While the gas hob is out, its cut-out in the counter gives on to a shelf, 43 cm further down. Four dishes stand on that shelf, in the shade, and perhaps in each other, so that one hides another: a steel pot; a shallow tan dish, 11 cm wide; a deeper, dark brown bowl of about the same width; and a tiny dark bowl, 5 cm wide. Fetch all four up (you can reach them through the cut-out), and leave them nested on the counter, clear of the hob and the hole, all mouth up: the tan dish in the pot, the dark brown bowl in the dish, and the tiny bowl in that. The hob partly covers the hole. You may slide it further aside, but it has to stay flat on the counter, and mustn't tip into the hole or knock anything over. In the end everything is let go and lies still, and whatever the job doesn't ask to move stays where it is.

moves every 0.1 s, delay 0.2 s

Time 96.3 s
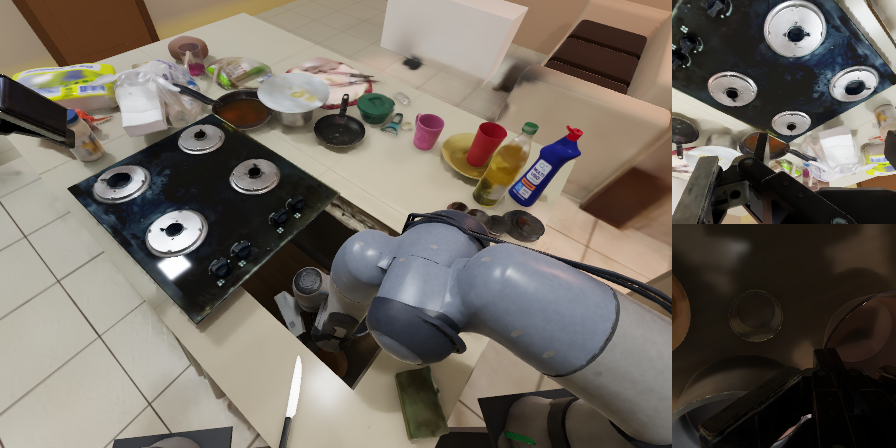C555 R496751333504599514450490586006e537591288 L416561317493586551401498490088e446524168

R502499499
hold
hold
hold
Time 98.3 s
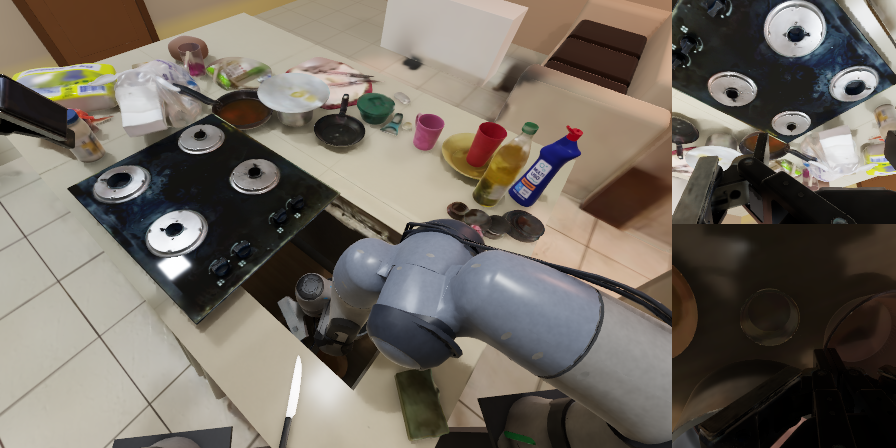C555 R499757331505599513450491586010e538596288 L416561317493586551401498490088e446524168

R495504505
R496501504
R498499503
R499498502
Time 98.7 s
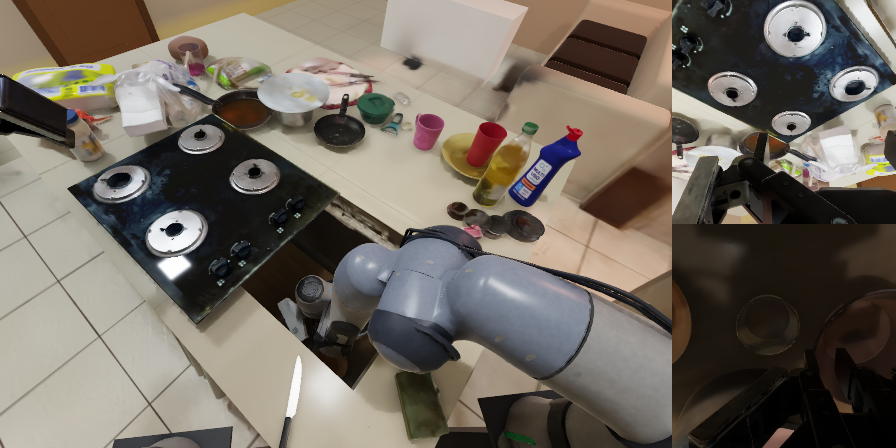C555 R498760332504599514450490586020e539599287 L416561317493586551401498490088e446524168

R500498501
R501498500
R501498499
R501489498
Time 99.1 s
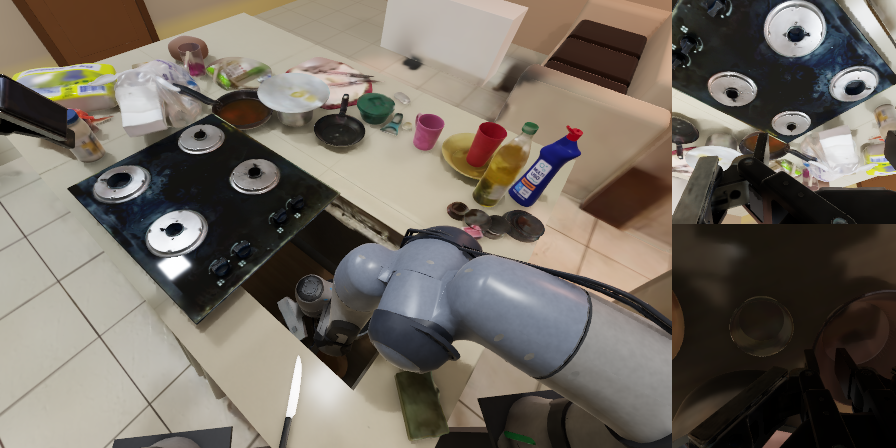C555 R497760333504599514450490586020e539600288 L416561317493586551401498490088e446524168

R502479497
R504462494
R507445491497501498500
R511447476490501498514
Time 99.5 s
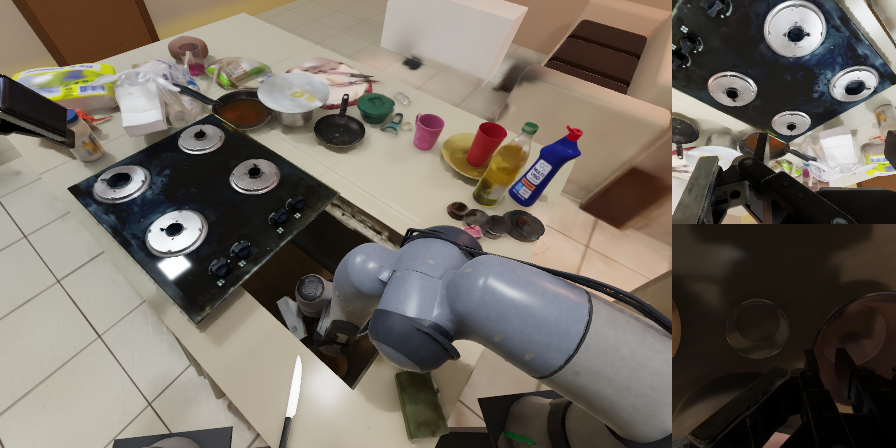C555 R496759333502599515450488586020e539598288 L416561317493586551401498490088e446524168

R515455461483500498514
R519470448476499498514
R520481444473498499500
R519488446473497500500
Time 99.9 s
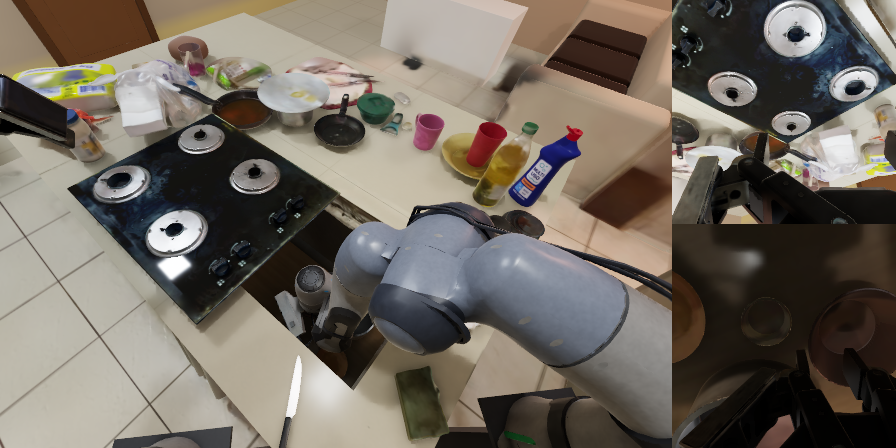C555 R496749329502600507453494588033e540588292 L416561317493586551401498490088e446524168

R517492449474497501500
R512493461481497501500
R508500467485497501500
R505508470488496501500
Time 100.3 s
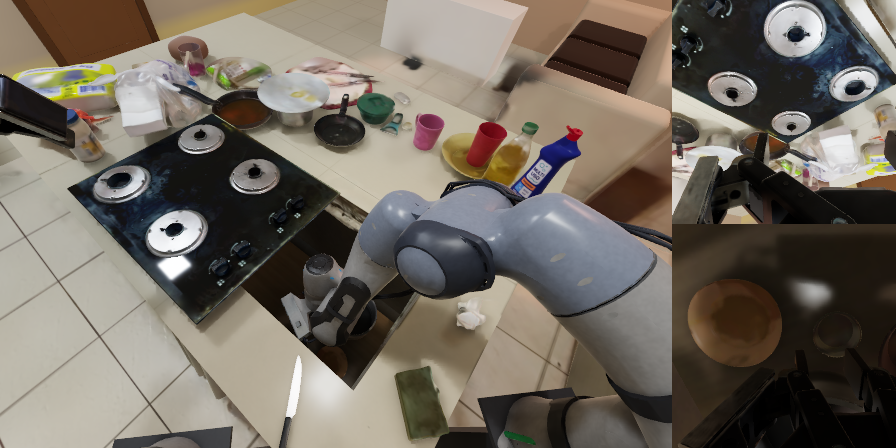C555 R501747314500598479454519587034e550584304 L416561317493586551401498490088e446524168

R504513470489496501500
R501514474490496501500e506518502
R499512482492497501500e504516501
R497510488494498501500
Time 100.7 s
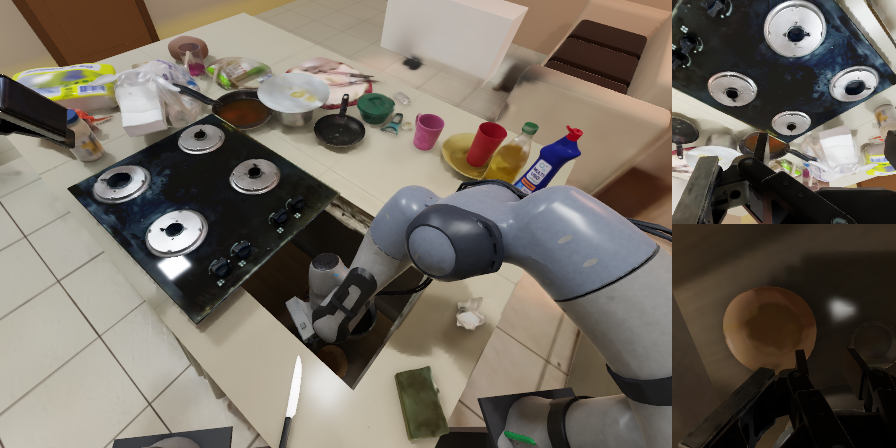C555 R504750307500595470453526584034e555586307 L416561317493586551401498490088e446524168

R496508491496498501500
R496508492496498501500
R496508493496498501500
R496509493496498501500
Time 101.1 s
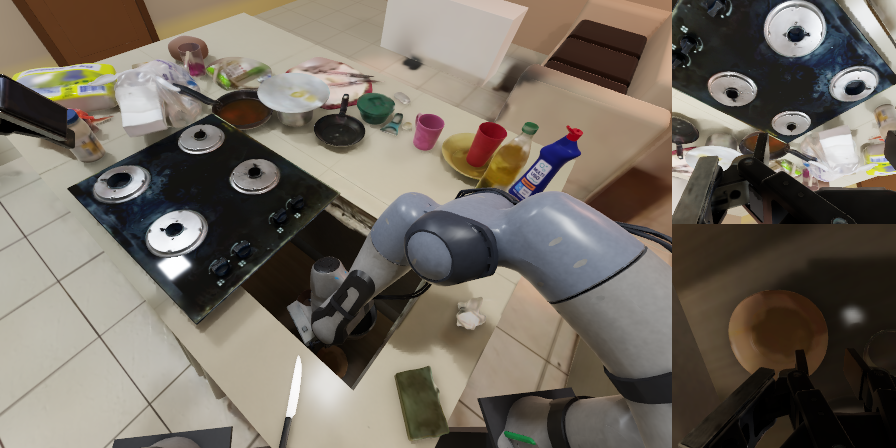C555 R504753306500595468453528584034e555590307 L416561317493586551401498490088e446524168

R496508493496498501500
R496506493496498501500
R496503493497498501500e498505497
R496500493497498501500e498502498
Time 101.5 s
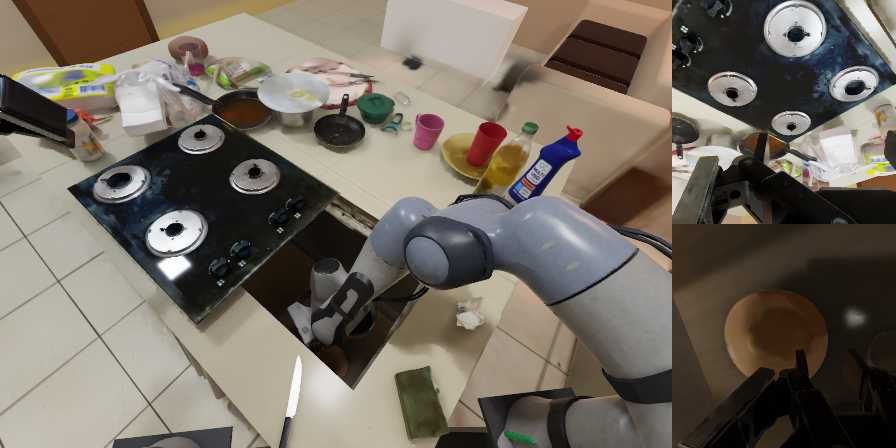C555 R504756306500595468453529583034e555593307 L416561317493586551401498490088e446524168

R496499493497497500500
R496498493498497500500
R496498493498497500500
R496499494498498500500
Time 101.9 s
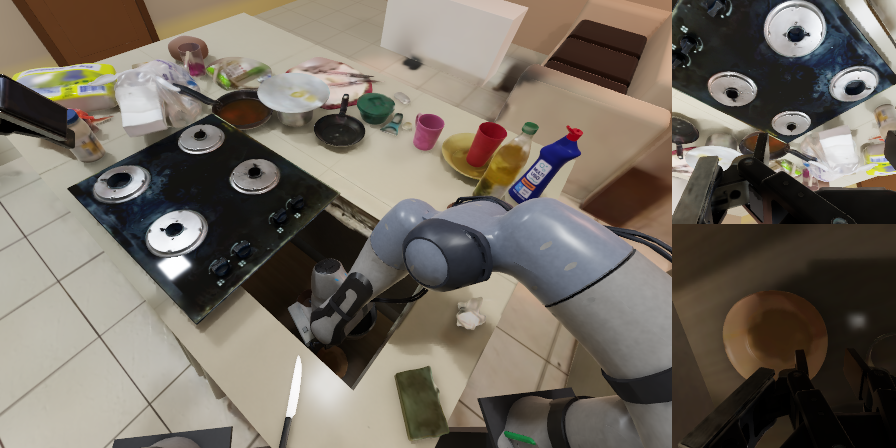C555 R504756306500594467453529583034e555594306 L416561317493586551401498490088e446524168

R498499496
R499500498
hold
hold
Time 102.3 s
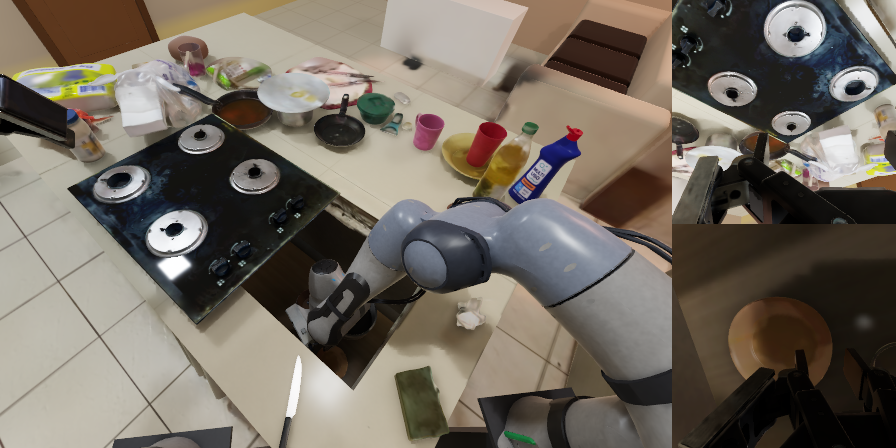C555 R503755304500594465451531582034e555594306 L416561317493586551401498490088e446524168

hold
R501509500500500500495
R500517500500500500495
R501524499500500500495
R500528498
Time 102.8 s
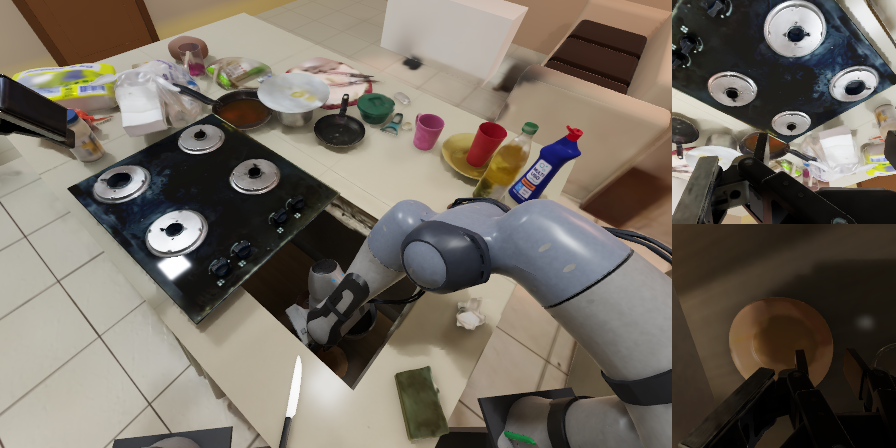C555 R503756304500594465451531582032e555595306 L416561317493586551401498490088e446524168

R500526497
R500523497
R500519497
R500516498
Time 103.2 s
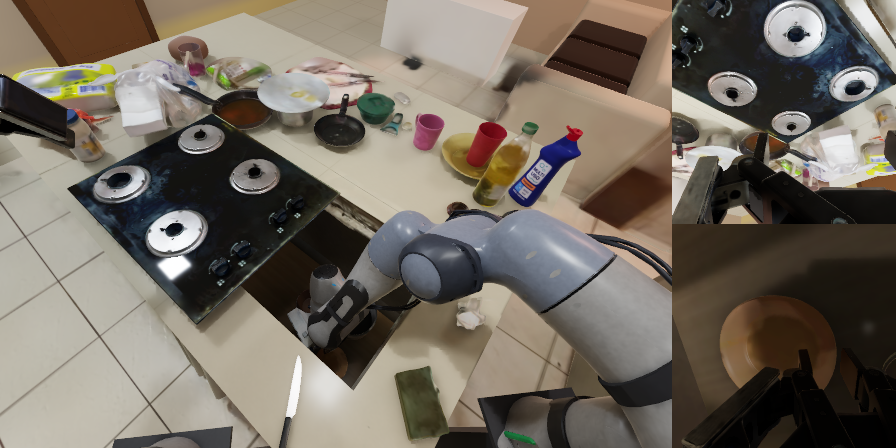C555 R504764303500593464451531581029e555601304 L416561317493586551401498490088e446524168

R499511500e494509491
R498506501e494505493
R499503503
R500501504
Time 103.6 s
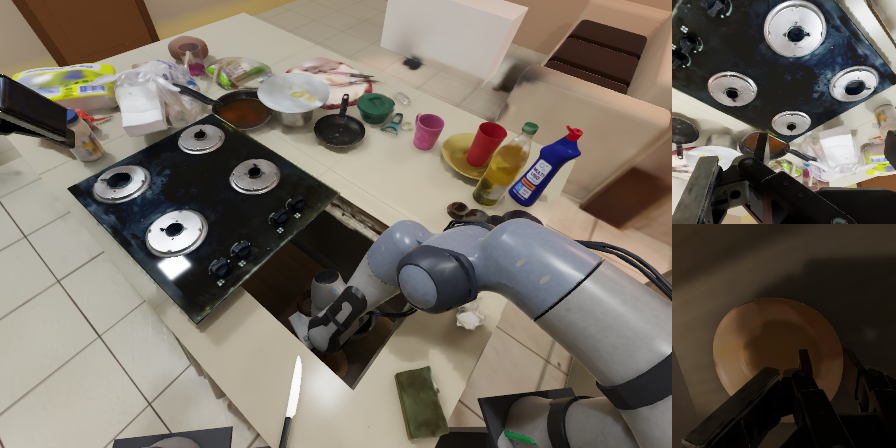C555 R504768301500593463451532581029e555605302 L416561317493586551401498490088e446524168

R501501504501499500471
R502501504501499499471
R502501503501500499471
R501501501501500500488
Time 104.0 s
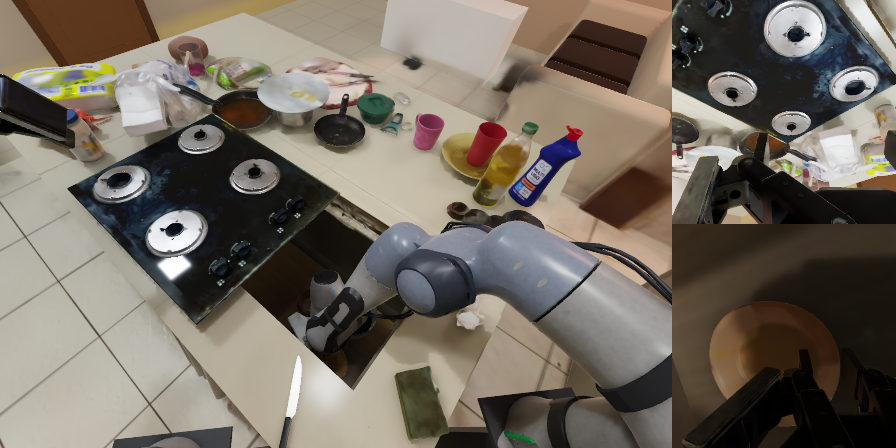C555 R504768302500593464451531581012e554606301 L416561317493586551401498490088e446524168

R501501500501500500491
R501501500501500500491
R501501500501500500491
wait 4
R502490499
R502480498
R503462497
R504445497499500501491
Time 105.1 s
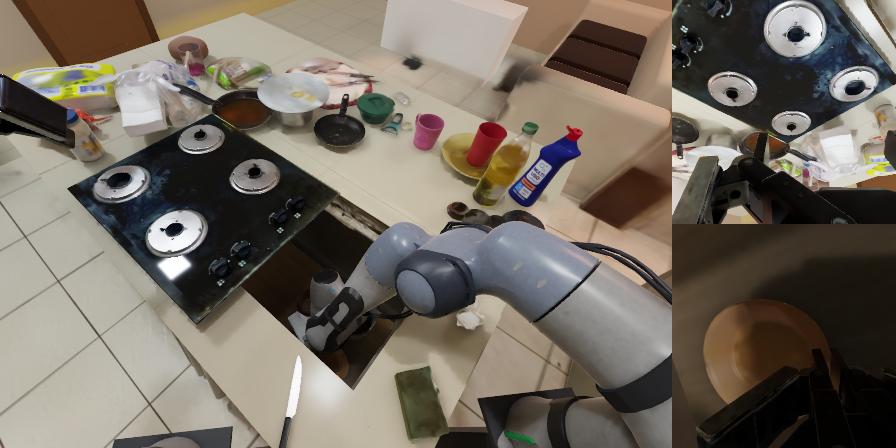C555 R504768302500593464451531581009e554604302 L416561317493586551401498490088e446524168

R505424496497500501491
R506409497496501502492e506408523
R508423495496502501494e508423519
R514422499497502501495
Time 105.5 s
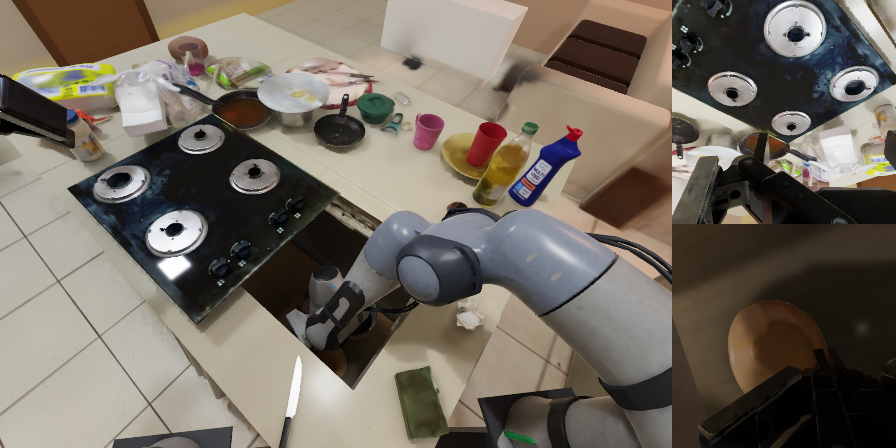C555 R502758303499594465450529581005e553596304 L416561317493586551401498490088e446524168

R519423502498503501495
R525439513501507499495
R530454522504509497495
R533468529506511495495
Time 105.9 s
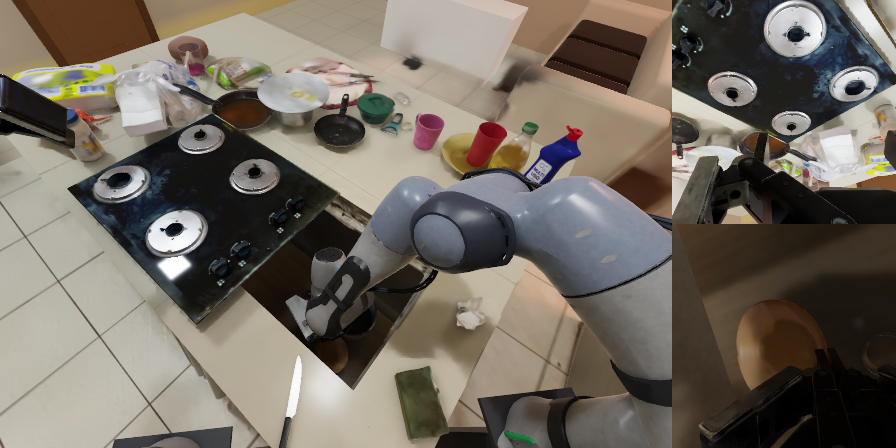C555 R504740306497594465451529582005e555578308 L416561317493586551401498490088e446524168

R528479521506510495495
R525485522506510495495
R524488525507511495495
R525489531509512494495
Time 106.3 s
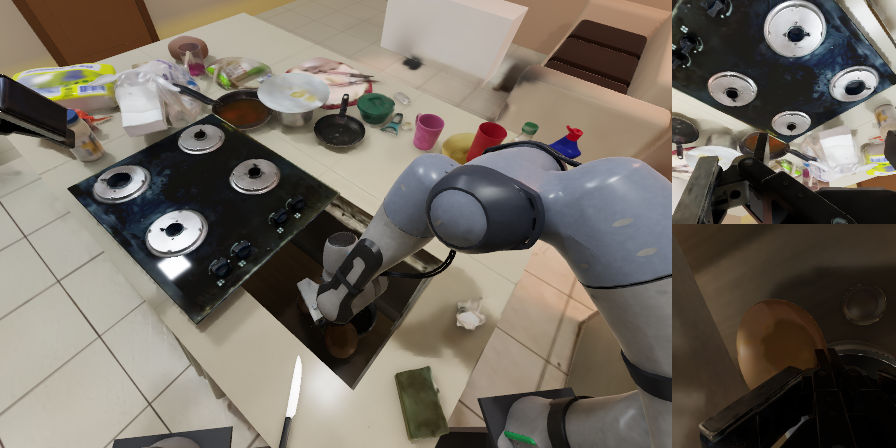C555 R512734316498596471459526587005e557569309 L416561317493586551401498490088e446524168

R521488524507510495495e493483492
R520488524507510495495
R517488522506509495495
R516488522506508496495
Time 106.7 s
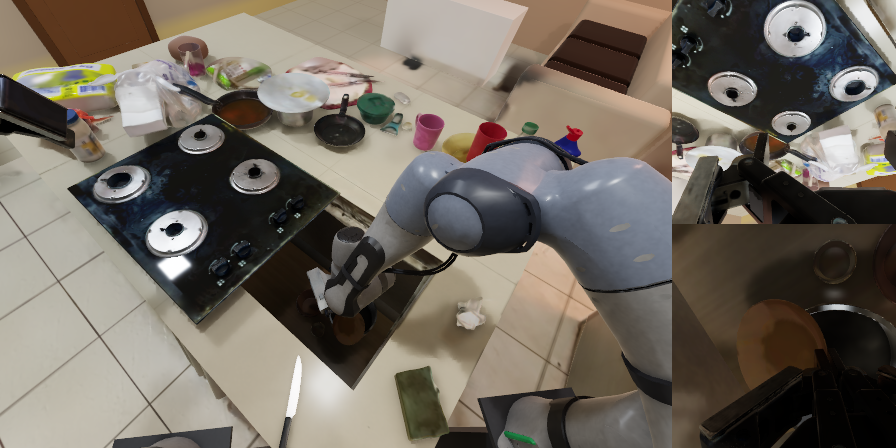C555 R519734327500598480470520593005e556568308 L416561317493586551401498490088e446524168

R515489521506508496495
R512490518505507497495
R508491511503506498495
R506491508502505498495
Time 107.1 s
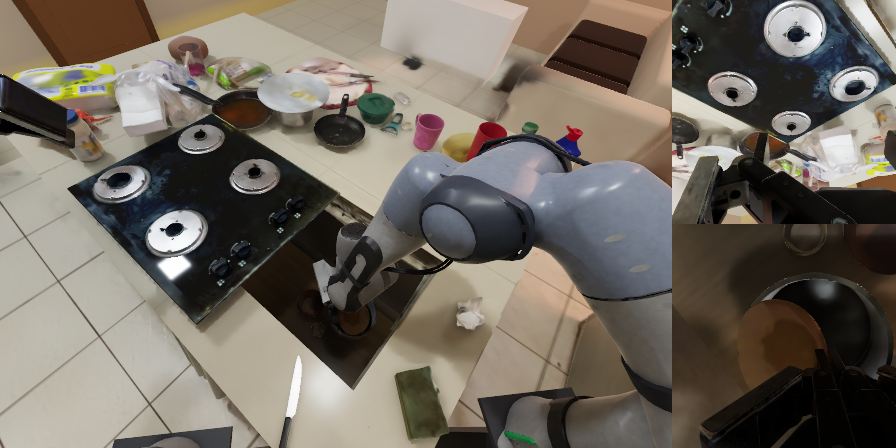C555 R524734334503599486476514596005e554568307 L416561317493586551401498490088e446524168

R505492506502505499495
R505492507502505499495
R505493507502505499495
R505494507502505499495
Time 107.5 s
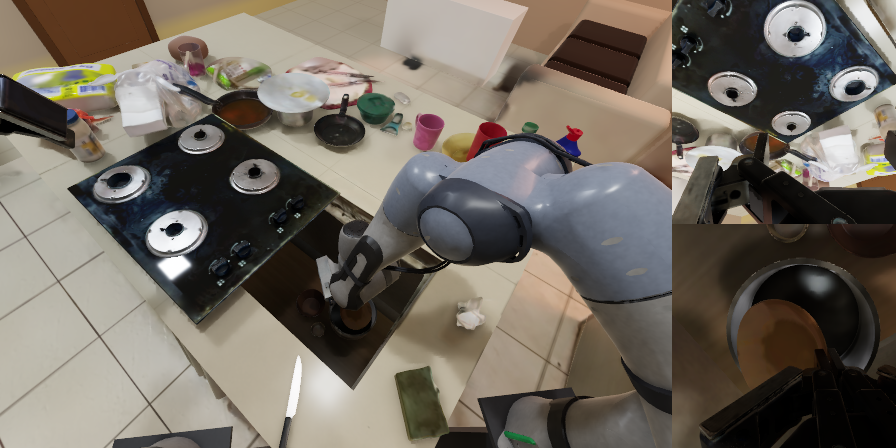C555 R525734337504599488478512597005e554568306 L416561317493586551401498490088e446524168

R505494507502505498495
R504494505501505498495
R503495503501504499495
R502495500500503499495
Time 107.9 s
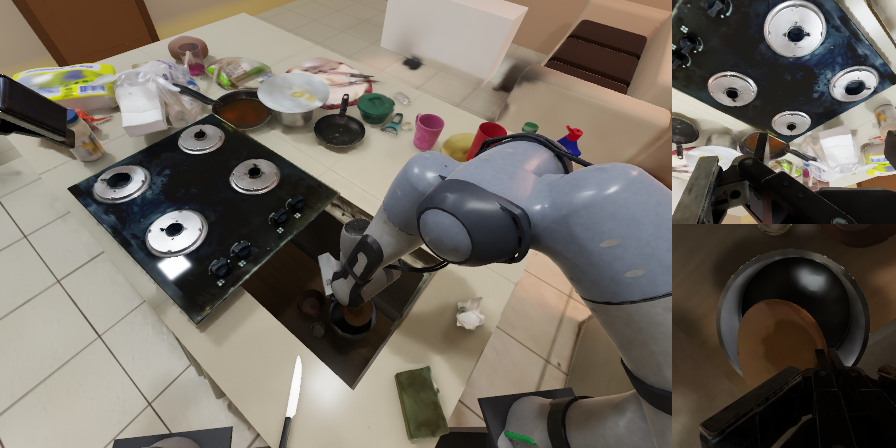C555 R527734340505599490481511598005e554568306 L416561317493586551401498490088e446524168

R502495498500503499495
R502495498
R501495498
R501495498
R501496498
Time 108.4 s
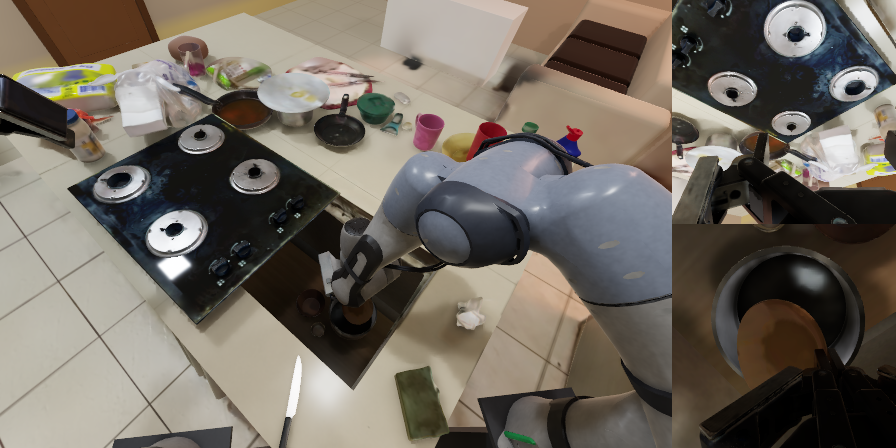C555 R527733341505599491482510598005e553568306 L416561317493586551401498490088e446524168

R502496498
R502496498
R502496498
R502496498
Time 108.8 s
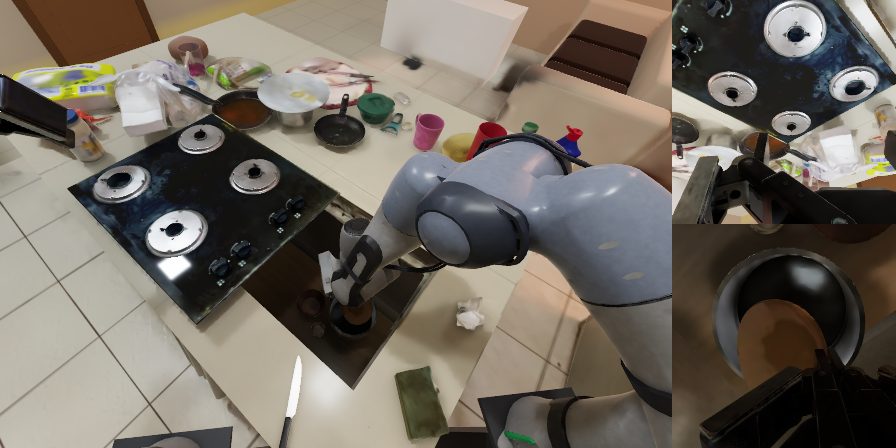C555 R527733341505599491484510598005e553567306 L416561317493586551401498490088e446524168

R502496497
R503497497
R502498497
R502499498
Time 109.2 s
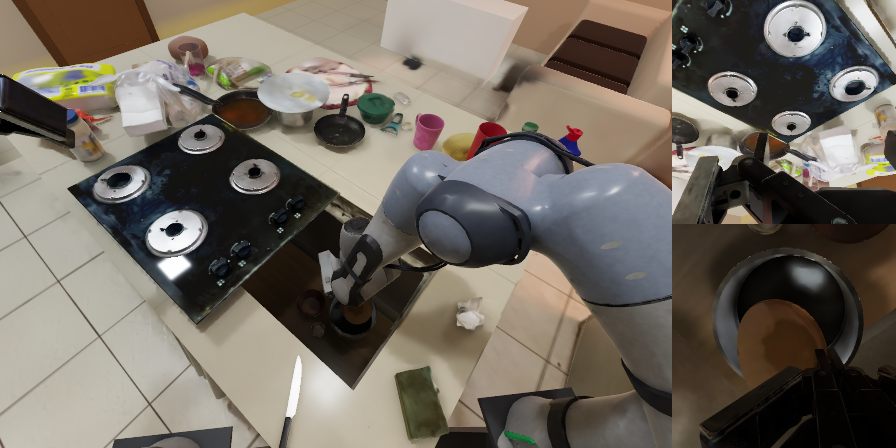C555 R527733340505599491484510598005e553567306 L416561317493586551401498490088e446524168

hold
hold
hold
hold
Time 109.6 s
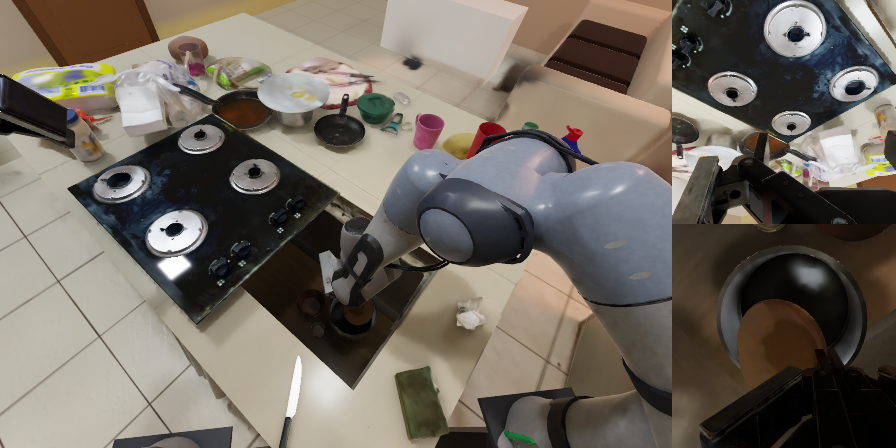C555 R528732340505599490484510598005e553566306 L416561317493586551401498490088e446524168

hold
R500511499
R500522497
R500535496
R500548494
R497557496
R495562498
R493561503502500503495
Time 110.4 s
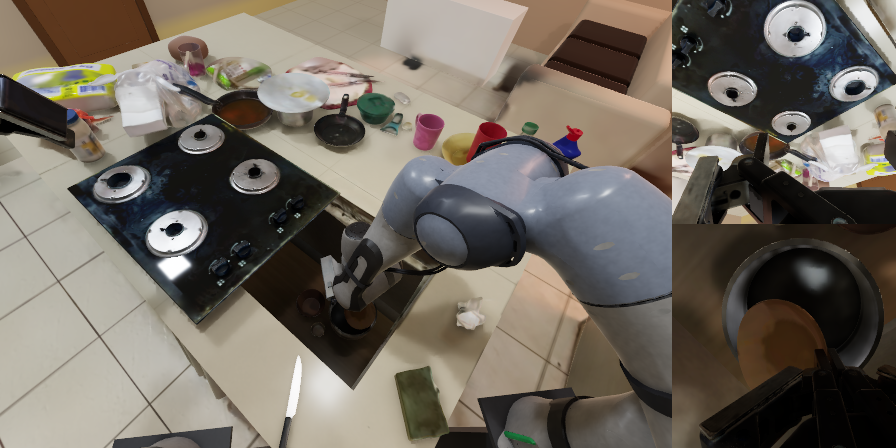C555 R530738336507599488484513598005e553572306 L416561317493586551401498490088e446524168

R493559506502500503495
R491551511502500503495
R491545514502500503495
R491533513502500502495
